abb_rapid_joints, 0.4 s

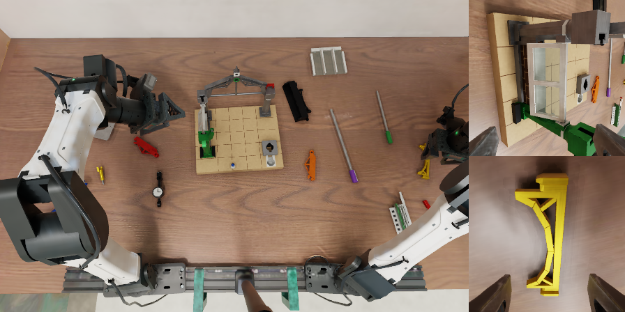R joints -38 134 111 -75 4 -24, 312 -535 43, -14 3 -99, -28 -96 1, 52. L joints 5 105 82 -58 45 -3, 383 184 153, 21 -68 -70, 5 -71 70, 66. Camera 62 32 784, 33 -1 -94, 0 -100 0
T_ROB_R: MoveAbsJ [-38.4,133.7,111.0,-75.0,3.5,-24.5], vmax, fine, tool0;
T_ROB_R: g_MoveTo 51.9;
T_ROB_L: MoveAbsJ [5.3,105.0,82.1,-58.0,45.1,-3.4], vmax, fine, tool0;
T_ROB_L: g_MoveTo 66.0;

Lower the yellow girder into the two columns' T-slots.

T_ROB_R: MoveAbsJ [-38.7,137.8,112.8,-74.2,3.2,-24.3], vmax, fine, tool0;
T_ROB_R: g_MoveTo 52.1;
T_ROB_L: g_MoveTo 66.1;
